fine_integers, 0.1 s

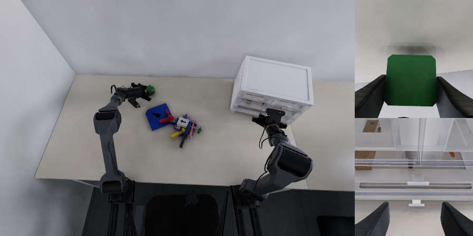R 375 -433 127, 79 -18 -58, -23 -97 -1, 53. L 585 227 45, 57 -53 -62, 68 73 1, 49. Camera -93 13 992, 46 2 -89, 3 -100 -1
37501,-43328,12749,26886,-3228,13906,5343,58457,22711,4489,8411,21120,-3957,4937

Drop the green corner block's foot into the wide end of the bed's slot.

37498,-43327,12722,26901,-3235,13888,5452,56546,20727,7221,10217,20902,-3388,3802
